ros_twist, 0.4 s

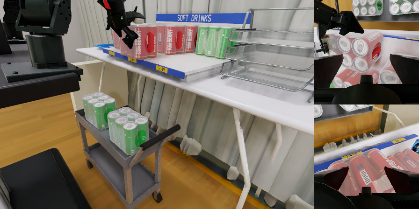R 349 6 117, 45 40 -79, 2 89 46, 86. L 375 127 255, -1 -47 -88, 2 88 -47, 86. Camera -86 -667 205, 61 65 -45, 73 -68 2

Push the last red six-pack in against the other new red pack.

right_twist: {linear: {x: 0.062, y: -0.007, z: 0.003}, angular: {x: 0.00, y: -0.02, z: -0.02}}
right_gripper: {position: 0.086}
left_twist: {linear: {x: 0.000, y: 0.000, z: 0.000}, angular: {x: 0.00, y: 0.00, z: 0.00}}
left_gripper: {position: 0.086}
